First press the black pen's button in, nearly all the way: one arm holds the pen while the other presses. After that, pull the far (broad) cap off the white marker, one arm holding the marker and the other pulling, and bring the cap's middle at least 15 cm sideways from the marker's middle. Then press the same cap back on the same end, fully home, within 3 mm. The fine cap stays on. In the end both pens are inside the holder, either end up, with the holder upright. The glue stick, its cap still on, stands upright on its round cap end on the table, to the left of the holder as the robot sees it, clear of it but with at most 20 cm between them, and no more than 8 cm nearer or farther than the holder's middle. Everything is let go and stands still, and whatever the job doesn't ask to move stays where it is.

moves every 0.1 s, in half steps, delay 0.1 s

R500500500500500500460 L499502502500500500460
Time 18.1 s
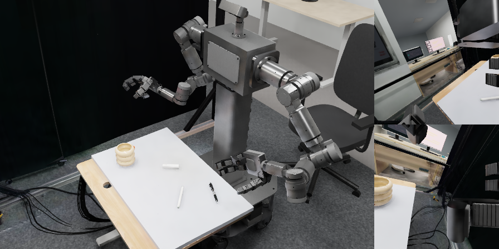C535 R424772718423537447543469415124e511770753 L546767540423534446442499581129e630754554

R502502499500500500460 L499504502498500499460
R503502497500500500466 L498502501498500499462e527484491
R501502498501500498460e526494489 L497502503499500502460e535478487
R501502498501500498517e527494491 L499502502499500502518
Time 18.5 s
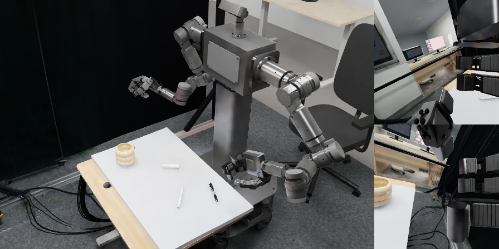C535 R424772718423537448543469415027e512770753 L546768540424534445441499581027e633753553

hold
hold
L500500500498502499505
hold
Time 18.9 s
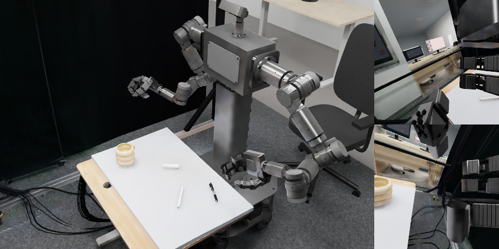C535 R424772718423537448543469415037e514770752 L546768541423534445442499581032e635752553

hold
hold
hold
L495508503502498499500e500504506
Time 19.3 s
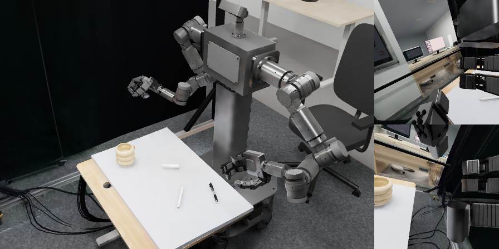C535 R424772718423537448543469415037e515769752 L546768541423534446442499581032e635752553

L486526513513490499500e501518525
L476552526527478501500e504536551
L467576543539470501500e505548578
L463596556548462499500e505552599
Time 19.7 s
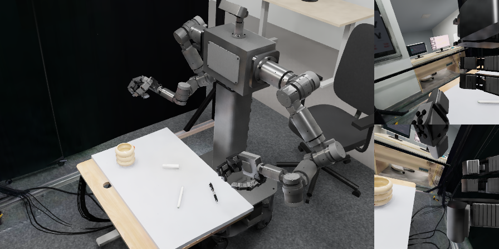C535 R424772718423537448543469415037e515769752 L542775544429541443434489574032e635757561

L463612571555456495500e506550618
L468622584559450490500e506542635
L475626597562448486500e503530644
L482624607563450483500e498516645
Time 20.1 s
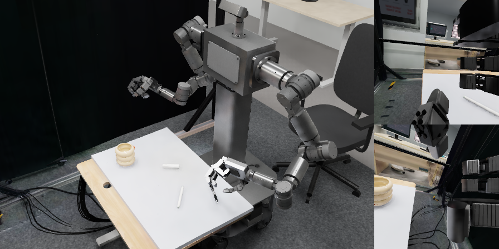C535 R424772718423537448543469415037e515769752 L535799560452567444413469538032e636766585

L488614615560452478500e494502640
L492600616554456478500e492490631
L496584611548462478500e489482613
L499566598541468480500e488478592
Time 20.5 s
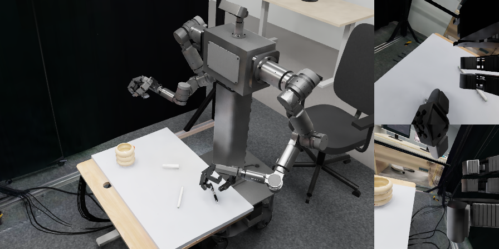C535 R424772718423537448543469415037e515769752 L533822583480592466403477494032e635766612

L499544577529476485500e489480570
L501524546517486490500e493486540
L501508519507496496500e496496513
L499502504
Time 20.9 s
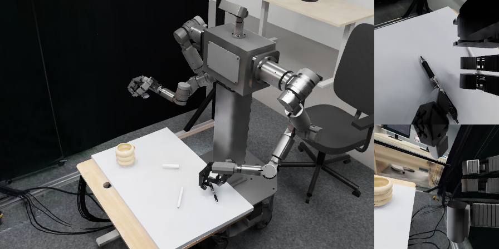C535 R424772718423537448543469415037e515769752 L533830597493598482403489477032e633763626

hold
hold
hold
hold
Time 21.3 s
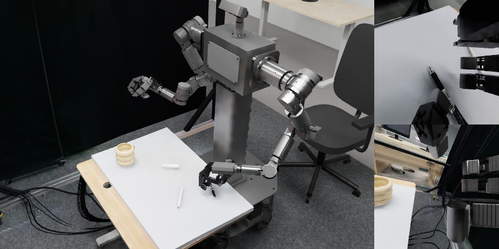C535 R424772718423537448543469415037e515769752 L533830597494598483403490477032e633763626

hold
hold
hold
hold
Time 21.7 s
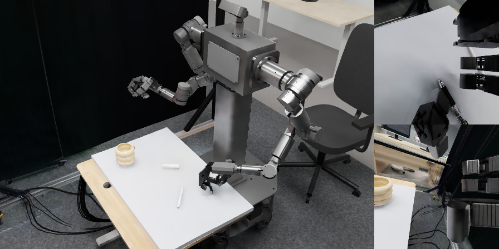C535 R424772718423537448543469415037e515769752 L533830597494598483403490477032e633763626

L489500532500504500500e501496504
L470500591500510500500e503492513
L468500605502512501500e504490514
L486500556502508501500e501496504
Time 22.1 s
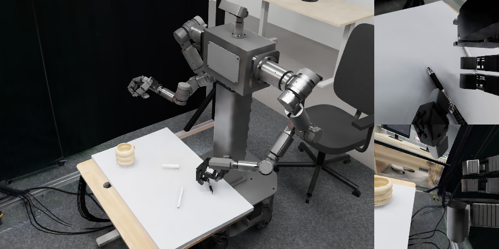C535 R424772718423537448543469415037e515769752 L529830609492598483402489481033e633762627

L497500510
hold
hold
hold
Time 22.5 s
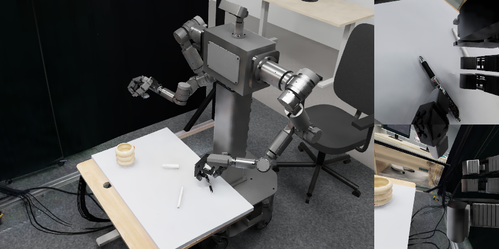C535 R424772718423537448543469415037e515769752 L528830613492598484402489483033e633762627

hold
L499514498e490504497
L498540493e474510489
L496544493e471512486
L495520496e486506492
L496502499
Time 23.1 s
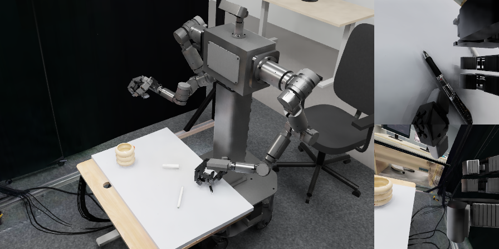C535 R424772718423537448543469415037e515769752 L528837612493598483402490484033e629764625

hold
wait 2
L500502500
L500504500
L500504500
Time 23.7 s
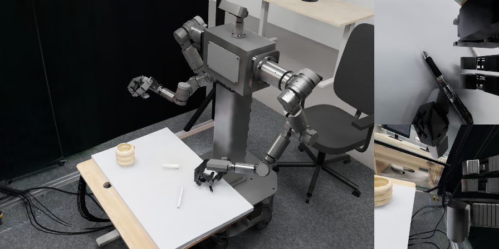C535 R424772718423537448543469415037e515769752 L528838611492598483402490484033e628764625

L500504500
L500506500
L500506500
L500504500
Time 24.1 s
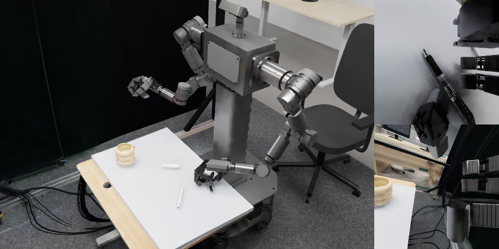C535 R424772718423537448543469415037e515769752 L528839612492598483402490484033e628764625

L500504500
L500506500
L500506500
L500504500
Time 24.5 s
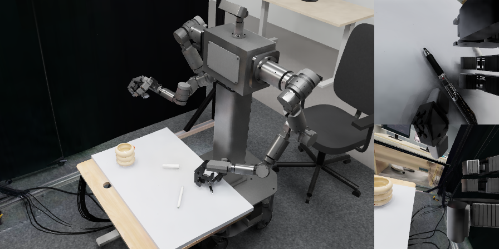C535 R424772718423537448543469415037e515769752 L528840612492598483402489484032e627764624

L500500500
hold
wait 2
L500504500500500500496
L500506500
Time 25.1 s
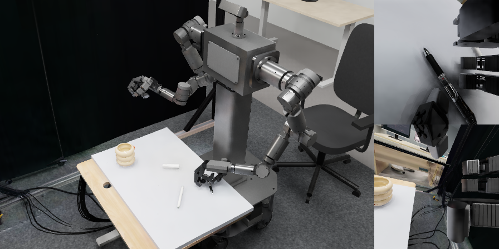C535 R424772718423537448543469415037e515769752 L527840612492598484402489484032e627764624

L500506500500500500494
L500506500
L500506500500500500496
L500506500
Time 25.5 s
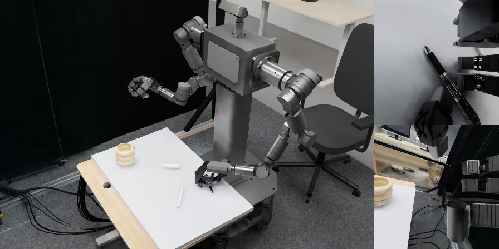C535 R424772718423537448543469415037e515769752 L527841612492598484402489484021e626765624

L500506500500500500493
L500506500
L500504500500500500496
L500502500
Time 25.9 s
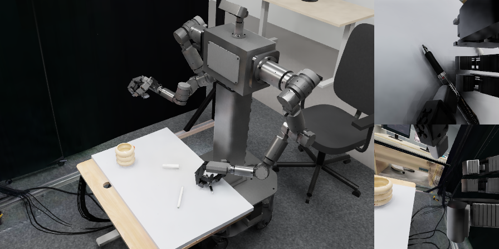C535 R424772718423537448543469415037e515769752 L527841612491598484402488484010e625765623

hold
L502502501501500498508
L502498501501500498507
L500492500
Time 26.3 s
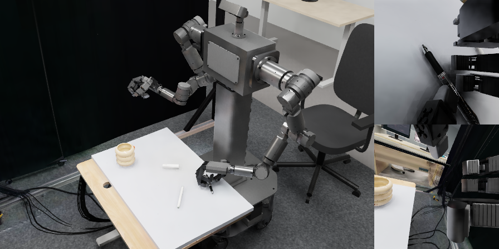C535 R424772718423537448543469415037e515769752 L527842612491598484402489484007e625765624

L500464500500500500505
L500438500500500500506
L504462501500500500505
L504492501498500499506
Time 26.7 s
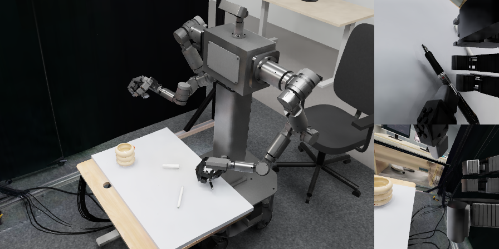C535 R424772718423537448543469415037e515769752 L527834611492598484402489483007e630763626

L502500501500500500508
L500500500500500500506
hold
hold
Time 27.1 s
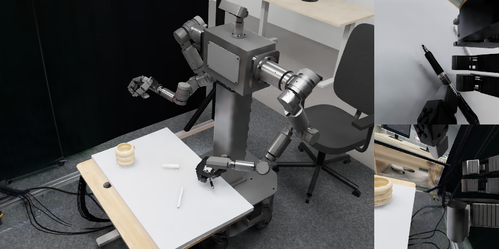C535 R424772718423537448543469415037e515769752 L527834612492598484402489484007e630763626

L500500500500500500505
L490494507499504502505e495502496
L459478528498514508506e483508487
L424456555494526513506e466514472
L399434579491540518505e451518459
L393422599484550520506e438518447
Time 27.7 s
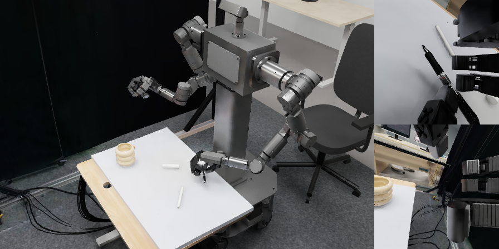C535 R424772718423537448543469415037e515769752 L516827620483597483402483498006e625765622

L399416613475556524507e428514438
L419420616466562524505e422510430
L444434609459564522500e417502425
L466456590452562522500e416492422
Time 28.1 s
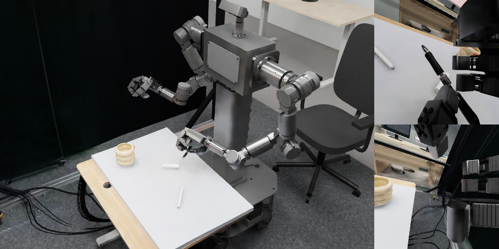C535 R424772718423537448543469415037e515769752 L498811644459588477414472543007e611767609

L483480566446558520505e420484423
L495500538445550518505e426478429
L501514513448542516506e437474436
L504520495453534512506e447474445
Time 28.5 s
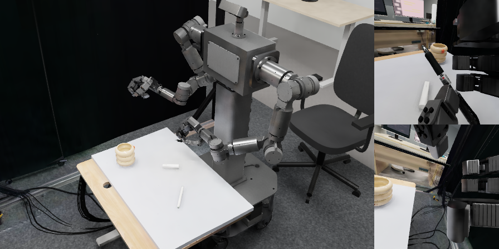C535 R424772718423537448543469415037e515769752 L495808657437571468443486581006e595764594

L502518486464524509505e461478460
L497512487477514506500e477486477
L498504493491504502500e490494491
hold
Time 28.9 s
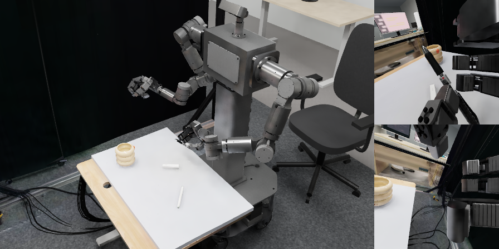C535 R424772718423537448543469415037e515769752 L496811654429560463456503590006e588760587

hold
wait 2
R499498498500498500500e499500502
R494496490502494501500e498500501
R488494478501490502500e494500500
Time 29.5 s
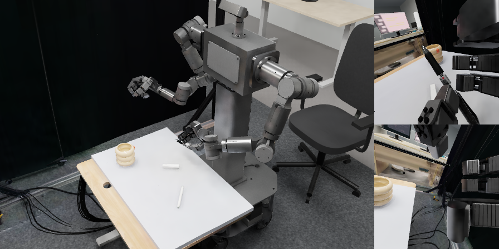C535 R424772718424537447544469415037e515769752 L496811654429560463456503590006e588760587

R483490464503486503500e488502497
R480486453506482502500e487502496
R477484442507478504500e483502495
R474480430507474504500e481502495
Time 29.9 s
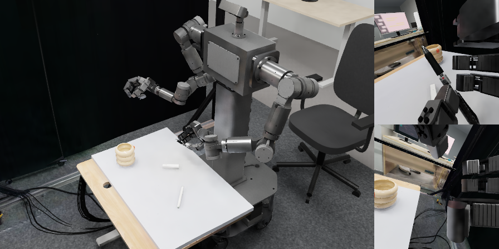C535 R420770710429538440553473420037e513770752 L496811654429560463456503590006e588760587

R475478420509472505500e479502494
R478474410510468507500e475502493
R482474401512464508500e474502495
R486472394514462510500e473500494
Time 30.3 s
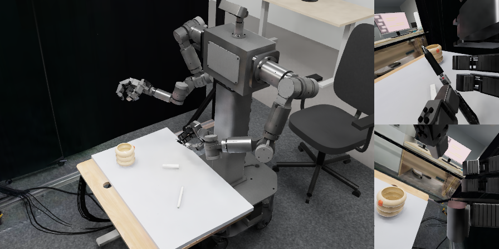C535 R415765692442540428571480432037e508770750 L496811654429560463456503590006e588760587

R492470388516460511500e469500493
R502468384517458513500e466500495
R511470380519454514500e466498495
R520472379520454516500e464498494
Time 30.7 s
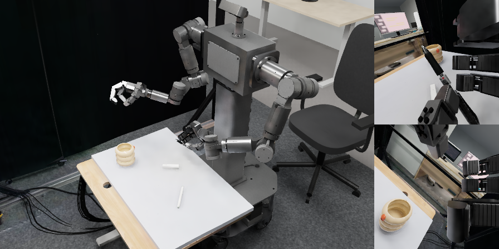C535 R415759668463545419589494455037e501770749 L496811654429560463456503590006e588760587

R530474378522454517500e463496492
R542478381524452519500e461494491
R553482386523450521500e460494493
R562488393523452521500e458492492
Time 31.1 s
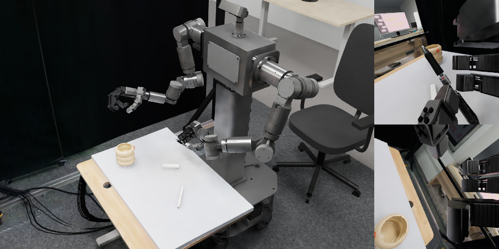C535 R422754642485555418599511490037e494769747 L496811654429560463456503590006e588760587

R568492401525452522500e459490490
R575500411526450524500e458490492
R583506422526450526500e458488492
R585514435525452528500e458486492
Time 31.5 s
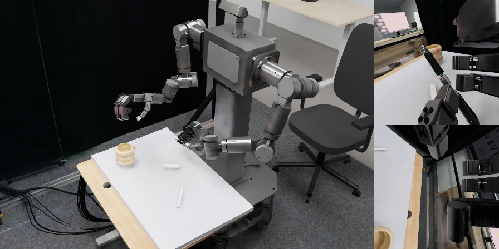C535 R437753622503569428592526529037e485767746 L496811654429560463456503590006e588760587

R586520447525452528500e458486492
R584526459525452528500e458484492
R582530473525454528500e460482493
R579536487525456528500e460482493
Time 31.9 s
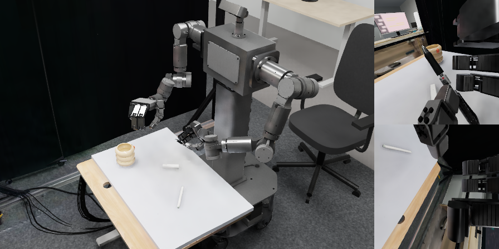C535 R455757611509583445569535564037e476764744 L496811654429560463456503590006e588760587

R577540499524454525500e462480493
R570544509523456527500e462480493
R564544518524458525500e464480494
R552546529523458527500e464478494
